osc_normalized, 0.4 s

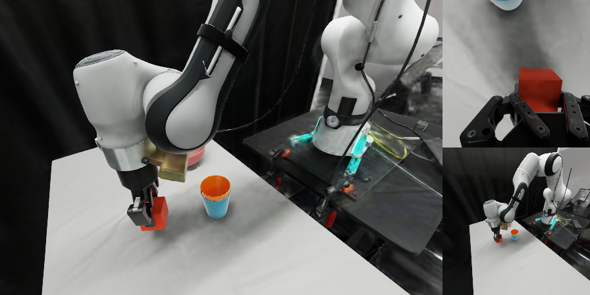R 640 -55 71, 2 1 -100, 45 89 1, 55. Camera 649 288 459, -43 -71 -57, -85 53 -3

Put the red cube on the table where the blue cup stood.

[-0.049, -0.278, -0.007, -0.004, 0.010, 0.030, 0.67]
